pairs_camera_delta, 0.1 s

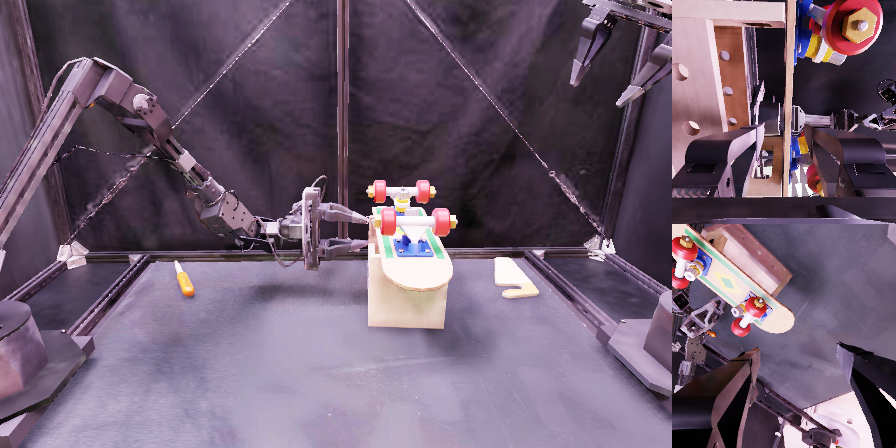R 340 -175 557, -34 80 50, 56 60 -57, 57. L 48 15 785, 100 2 -4, 0 -95 -33, 35. Camera 409, 0 -94 -34

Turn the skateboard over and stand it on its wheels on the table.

R: grip=+1 | L: position x=+6 y=-2 z=-3 rotation rx=+0.5 ry=-0.6 rz=-0.2 grip=-1
